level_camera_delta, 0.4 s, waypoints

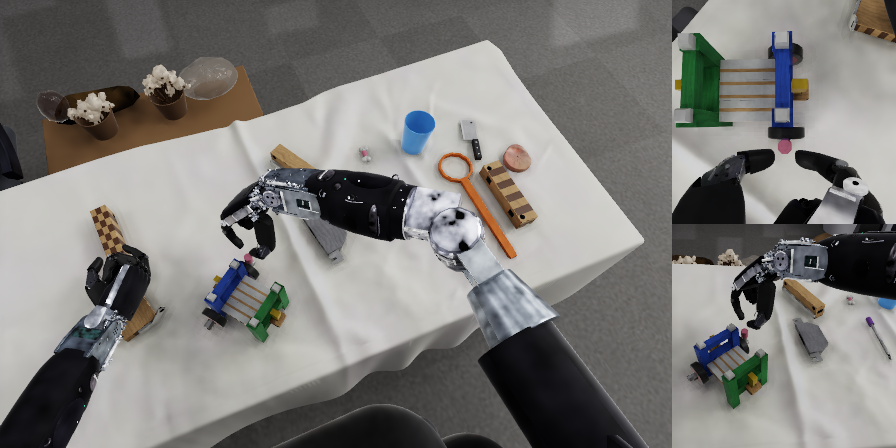R -147 678 292, -17 93 -34, -87 3 50, 17, tips 27 23 142, 16 62 140, 2 26 75, -14 30 76, -32 34 79. L -395 718 298, -50 19 85, 86 -1 51, 38, tips -15 18 142, -6 79 137, 6 33 70, 22 35 69, 39 39 69. Camera 764, 1 89 45, 100 -1 0

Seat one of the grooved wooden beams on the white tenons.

R500500500500500500507t500500500i500500500 L491519518501500500507t500501500i500499500r500500500
